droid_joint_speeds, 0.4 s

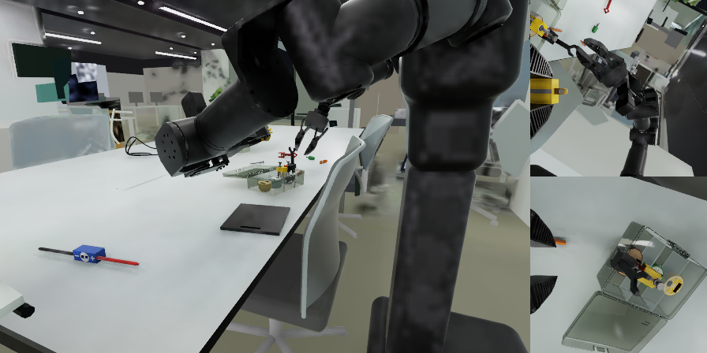R joints -82 -83 104 -132 -17 21 32, 379 -195 93, 30 49 -82, 91 11 39, 27. L joints -65 58 -88 -82 83 5 -80, 395 132 191, -27 -96 3, -82 25 51, 24. Camera 89 833 297, 38 -89 -28, -92 -39 -1

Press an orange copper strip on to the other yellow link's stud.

[0.11, 0.61, -0.31, -0.04, -0.18, 1.22, 0.31, 0.71, 0.00, 0.00, 0.00, 0.01, 0.00, 0.00, 0.00, 0.87]
